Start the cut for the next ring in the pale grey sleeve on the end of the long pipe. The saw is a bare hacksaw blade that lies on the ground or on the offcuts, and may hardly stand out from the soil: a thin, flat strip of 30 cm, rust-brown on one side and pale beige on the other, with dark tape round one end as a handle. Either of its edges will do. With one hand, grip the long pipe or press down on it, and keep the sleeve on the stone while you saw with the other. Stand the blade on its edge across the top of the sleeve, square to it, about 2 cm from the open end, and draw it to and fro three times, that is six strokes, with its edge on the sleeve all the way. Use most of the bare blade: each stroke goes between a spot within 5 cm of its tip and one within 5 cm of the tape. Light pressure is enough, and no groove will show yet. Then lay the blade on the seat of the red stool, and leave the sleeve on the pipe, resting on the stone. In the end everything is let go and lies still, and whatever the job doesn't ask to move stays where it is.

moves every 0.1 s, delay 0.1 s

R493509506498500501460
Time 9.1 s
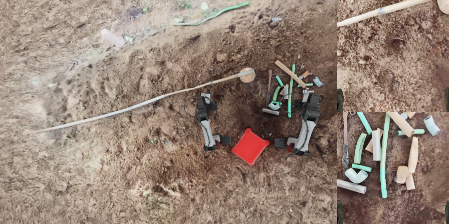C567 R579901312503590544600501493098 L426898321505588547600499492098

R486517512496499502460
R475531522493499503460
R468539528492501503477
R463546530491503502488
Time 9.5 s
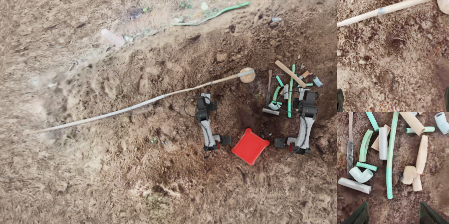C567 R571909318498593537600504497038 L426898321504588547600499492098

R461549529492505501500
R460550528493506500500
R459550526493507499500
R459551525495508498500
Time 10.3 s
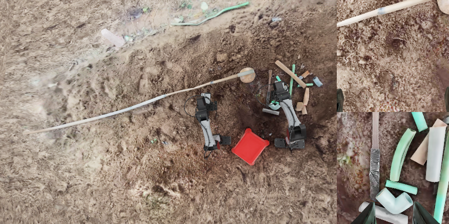C567 R543942335498597526600503494037 L426898321504588547600499492098

R473549515501509497500
R486543512501507498500
R493538509501506498500
R499529507500504498500
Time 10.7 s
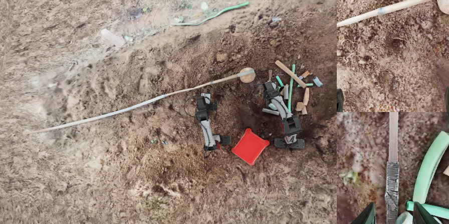C567 R534958340500597526599503489037 L426898321504588547600499492098

R500522505500503498500
R500513504
R500507503
R500503503
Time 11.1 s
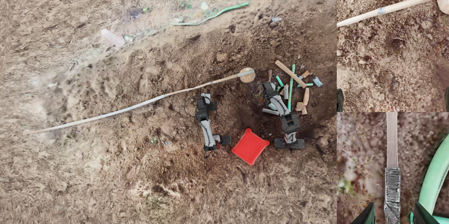C567 R534964341501597525599502486037 L426898321504588547600499492098

R500503503
R500503502
R500503502
R500503503
R500502503
R500502503
R499502503
R500502503
R500502503
R499502503
R499502503
R499502503
R500502503
R499502503
R499502502
R499502502
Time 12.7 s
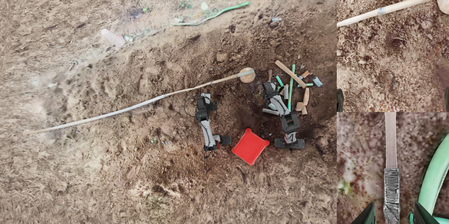C567 R534964341502597525599502486037 L426898321504588547600499492098

R499502502
R499502502
R499502502
R499502501
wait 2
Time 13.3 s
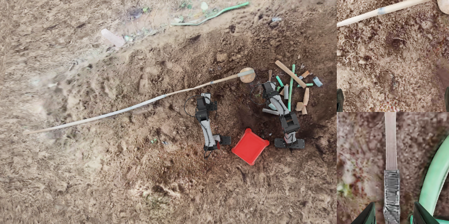C567 R534965342503597526599501485037 L426898321504588547600499492098

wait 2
R499503501
R499506501500500499500
R500507501
R500507501
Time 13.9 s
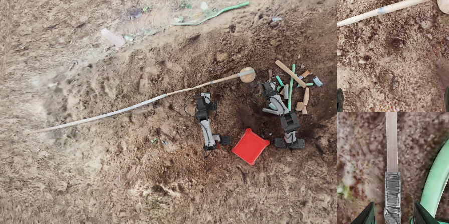C567 R534966342503596526599501485037 L426898321504588547600499492098

R500507501
R500507501
R500508500499500499500
R500508501
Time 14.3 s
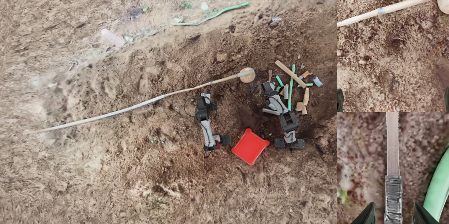C567 R534968343504596526599500485037 L426898321504588547600499492098

R500507501
R500506502500500499500
R500507502
R500506501500500498500
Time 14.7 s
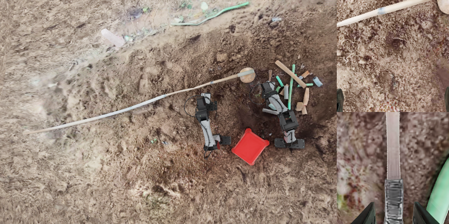C567 R534971344504596526599499485037 L426898321504588547600499492098

R500507500
R500508501
R501507501
R502508500
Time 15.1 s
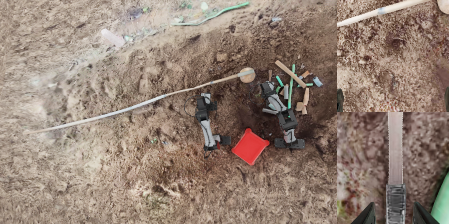C567 R533973344506596526599498486037 L426898321504588547600499492098

R501508501
R501507501
R502507501
R502507501
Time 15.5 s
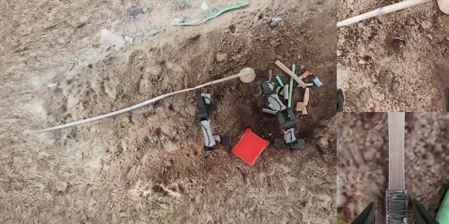C567 R533976345506596526599498486037 L426898321504588547600499492098

R502507501
R502508501
R502508501
R502507501
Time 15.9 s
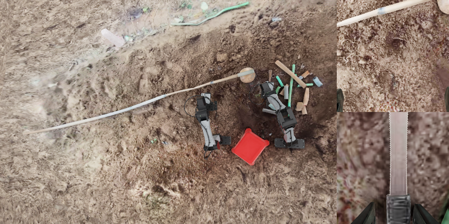C567 R533977345506596527599498486037 L426898321504588547600499492098

R500500500500500500500
R500500500
hold
hold
R500500500500500500463
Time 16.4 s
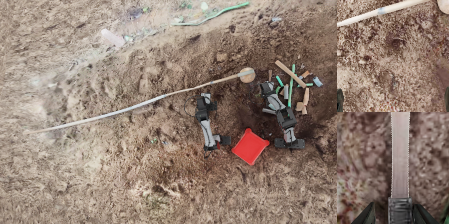C567 R533977346505596527599498486037 L426898321504588547600499492098

R500500500500500500463
R503501499499500499481
R503501500499501499481
R503501500500501500481
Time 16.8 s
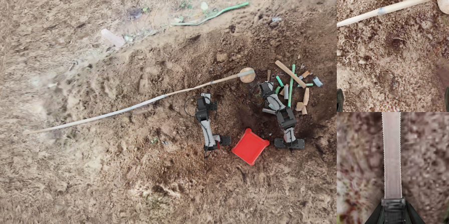C567 R532977346505596528599499486020 L426898321504588547600499492098

R499488500
R495475500
R490452503501501503490
R484429511504502507490
R488420526512506521490 L508505507502499494460
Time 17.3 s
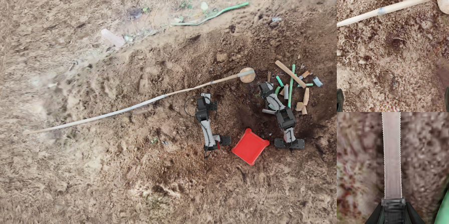C567 R532974342508598520599495485020 L426898321504588547600499492098

R494420534517510533490 L516511513503497487460
R500432533516510540490 L531519521505496476475
R505444529513510543490 L543522524506495467493
R498458521509505544490 L553523524505496460500
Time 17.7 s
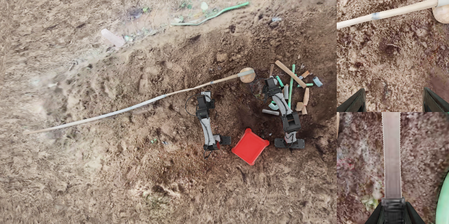C567 R533954355482590539592529475020 L430905329515584551599485495053

R491466514507501546490 L558521521504496455500
R485471514506498547490 L561520519501498452500
R483473512506495547490 L561519515498500451500
R481475510504492547490 L560517511495503452500
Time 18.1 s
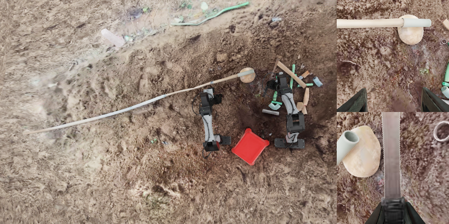C567 R533949363453573550574563477020 L444915338541570558587451497053

R481484506500489547490 L557518508492505453500
R477490501497485544490 L553520503488508455500
R473489496495483541490 L549521498485510458500
R463486492493481536490 L545519493484512462500
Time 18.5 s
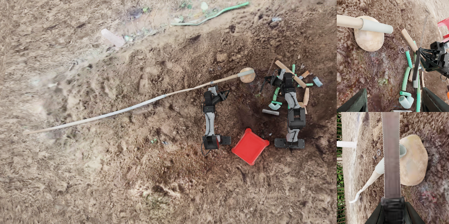C567 R527944371425539553541591491020 L459922345568546557559420494053

R457485490491479532490 L542518490483514465500
R452488488488479527490 L539517487483515469500
R447488487488479522490 L537517486482516472500
R453483489490482518490 L535516486482517476500
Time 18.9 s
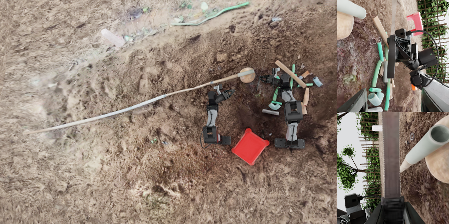C567 R512943371408511538510599495020 L472928346587522545527404494053

R460480492492485514490 L533517487482517479500
R472483495493489510490 L531516489483516482500
R480486496494491507490 L530516489483515485500
R489488498497494505490 L531514491484513489500
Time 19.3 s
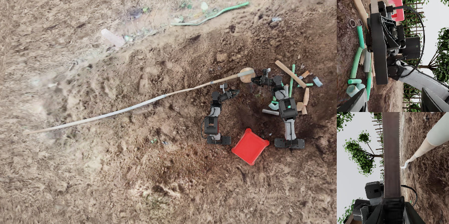C567 R501941368404501527498599488020 L481932345595507531508400499053

R495488500500495503490 L533512494486511492500
R498489501501496501490 L530506497490508494500
R499488501503497501490 L525500502494505496500
R499488501504497501490 L516494505498502498500
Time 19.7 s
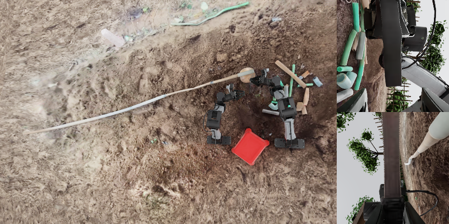C567 R500941368403500526496599485020 L490937342597505522502401511053

R499488501504497501490 L509492507
R499488501504497500490 L504492507
R499489501505497500490 L503493506
R499489501505497500490 L503493506
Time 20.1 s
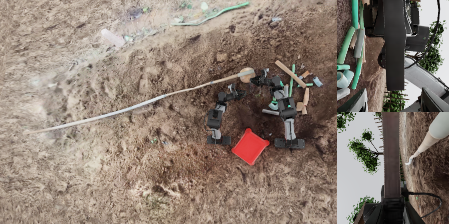C567 R500941368403500526496599484020 L492937342598505521502401513053

R499488501505497500490 L504493506
R499488501505497500490 L504493505
R499488501505497500490 L504493505
R499488501505497500490 L503493505
R499488501505497500490 L504493505
R499490501505498500490 L504493505
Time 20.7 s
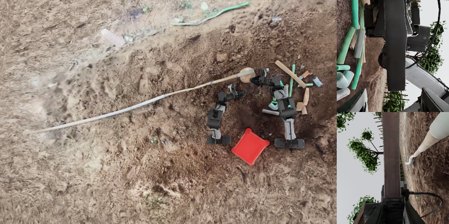C567 R500940368403500524496599485020 L492937342598505521502401513053

R500493500504499500490 L504493505
R500495500 L504493505
R500495500 L504493505
R500495500 L503495504
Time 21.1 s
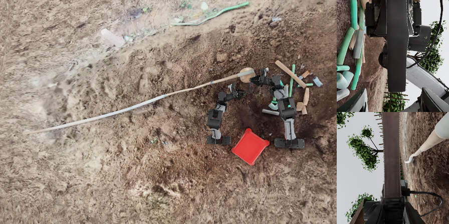C567 R500939368403500524496599487020 L492936343598504521501401512053

R501495500 L501498502
R500495500 L501499501
R500495500
R500495500
R500495500
R501495500
R500495500
R500496500
R500496500
R500496500
R501496500 L506500500499501501500
R500495500 L512501499
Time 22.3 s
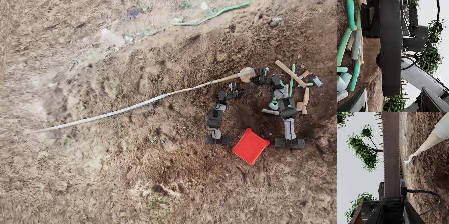C567 R500939368403500524497599487020 L493935344598504521501401512053

R500496500 L516500499499501503500
R500496500 L516501500499501503500
R500496500 L515498502502500502500
R500496500 L515495504505500501500
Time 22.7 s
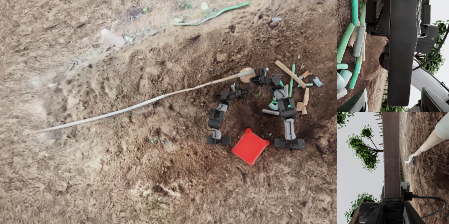C567 R500939368403500524497599487020 L499936343598507518504401516053

R500496500 L515498504503499501500
R501496501 L515502505
R500496500 L509504504
R500496500 L504503503
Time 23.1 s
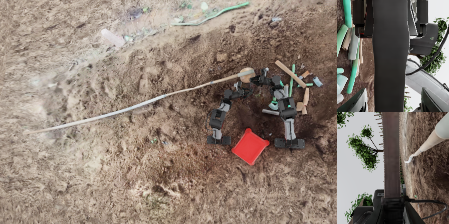C567 R500939368403500524497599487020 L504935344598507518504401514053

R500496500 L500502502
R500496500 L499501502
R501496500
R500496500
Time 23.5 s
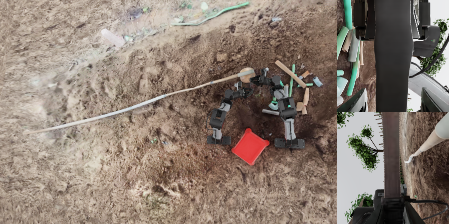C567 R500939368403500524497599487020 L504936344598507519504401514053

R500496500
R500496500
R500496500
R500496500
R500496500
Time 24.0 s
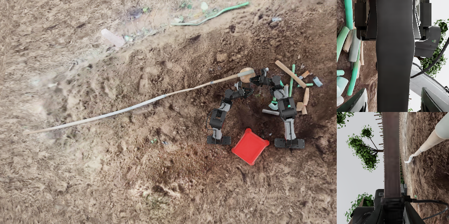C567 R500939368403500524497599487020 L504936344598507519505401514053

R501496501
R500496500
R500497500
R500497500
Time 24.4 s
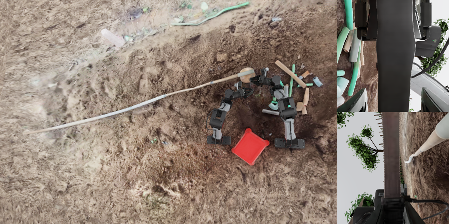C567 R500939368403500524497599488020 L504936344598507519505401513053

R500497500
R501497500
R500497500
R500497500
R500497500
R501497500
R500497500
R500497500
R501497500
R500497500
R500497500 L500500500500500500460
R500497500 L500500500500500500460
R501497500 L500500500500500500469
R500497500 L500500500500500500480
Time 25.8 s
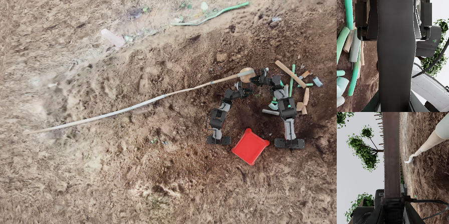C567 R500939368403500524497599488020 L504936344598507519505401513021

R500497500 L500500500500500500480
R500497500 L500500500500500500480
R500497500500500500539
R500497500500500500539
R501497500500500500528
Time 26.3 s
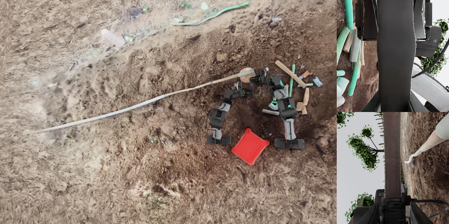C567 R500938368403499524496599488056 L504936344598508519505401513021

hold
hold
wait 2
R497500500500504502500
R493500500499508503500
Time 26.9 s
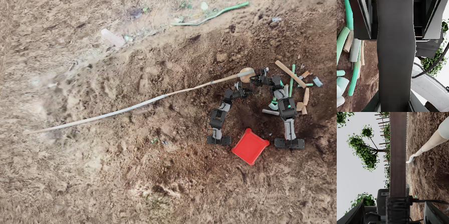C567 R500937368403498524496599490058 L504936344598508519505401513021

R490503499497512504500
R489510498493515504500
R494512500492513503500
R499512503493510502500
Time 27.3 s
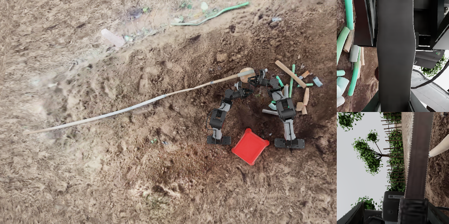C567 R495936367405495531492599493058 L504936344598508519505401513021

R503510504494507501500
R504509502495505501500
R503510500495503501500
R502510499495503501500
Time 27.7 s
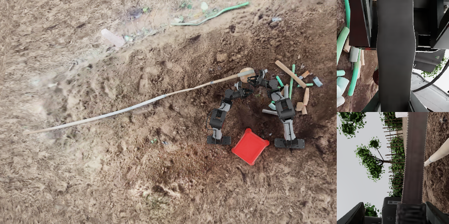C567 R495935368406494535491599492058 L504936344598508519505401513021

R502511499495503500500
R502512499495503500500
R502512499495503500500
R502512498495502500500
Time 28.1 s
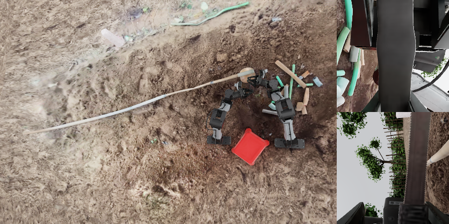C567 R496935369407494535490599493058 L504936344598508519505401513021

R502512498495502500500
R502512498495502500500
R502512498495502500500
R502512498495502500500
R502512498495502500500
R502510499496502500500
R501506500497502500500
R500504500
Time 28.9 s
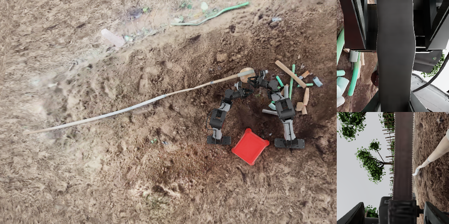C567 R496937368407495537490599490058 L504936344598508519505401513021

R500503500
R500503500
R500503499
R500503499
R500503499
R499502499
R499502499
R500502499499500500460
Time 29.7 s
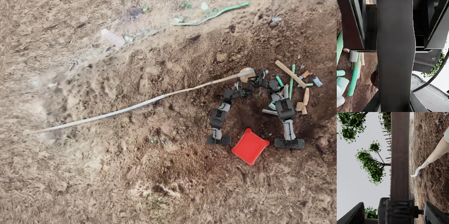C567 R496937368407495537490599489058 L504936344598508519505401513021

R500502499499500500460
R499502499499500500463
R499501500500500500479 L500502499
R499501499500500500480 L500502499
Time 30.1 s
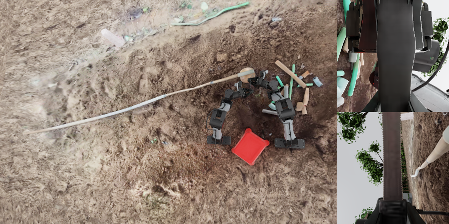C567 R496938368407495538490599489021 L505936345598507519505401512021

R499501499500500500480 L500502499
L499502500
L499502500499500500518
L500502499499500500518
L500502499499500500515
L500502499
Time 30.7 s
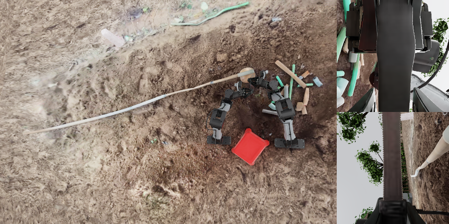C567 R496938368407495538490599489020 L504936345598507519505401512037

L500502499
L499502499
L486501497
L473501495
L457502500491495502500
L448501504485491504500
L452498513482485506500
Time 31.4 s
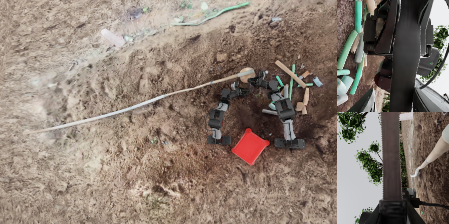C567 R496938368407495538490599489020 L496939347597512523506403523038

L460497521482482507500
L466497529482479509540
L466493537483476512540
L464490540483474514521
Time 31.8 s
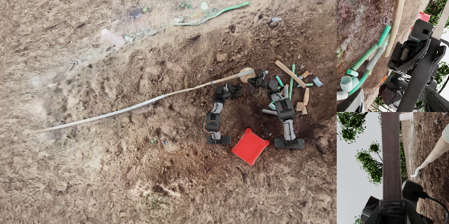C567 R496938368407495538490599489020 L483944352589532534509417555068

L463489541483474516500
L461490540483473517500
L460493539483473519500
R502497508499496499490 L459501536481473520500
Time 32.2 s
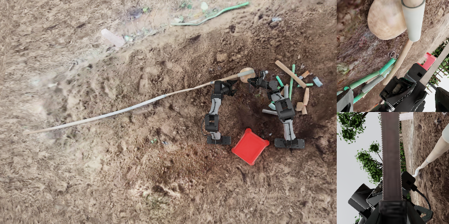C567 R496938368407495538490599489020 L473944362571557542507435576080

R503495515497492498490 L458509533479472522500
R505493524496486498490 L456513529479472523500
R509496530495483498490 L455511528481472525500
R513514528491482497490 L454512525482472526500
